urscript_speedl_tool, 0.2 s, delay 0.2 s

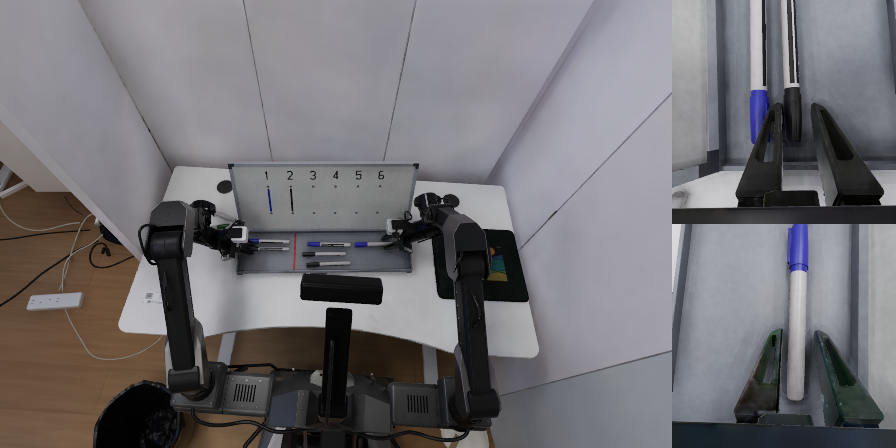R 183 1032 545, -71 71 4, -4 -10 99, 25. L -242 1029 519, 70 71 10, -1 16 -99, 22. Camera 1059, 2 86 51, 100 -3 0

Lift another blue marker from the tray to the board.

speedl(in_tool([0.008, 0.003, -0.007, -0.04, 0.00, -0.05]), a=5) # right
rq_move(255) # right
speedl(in_tool([0.114, -0.003, -0.053, 0.52, 0.19, 0.81]), a=5) # left
rq_move(167) # left
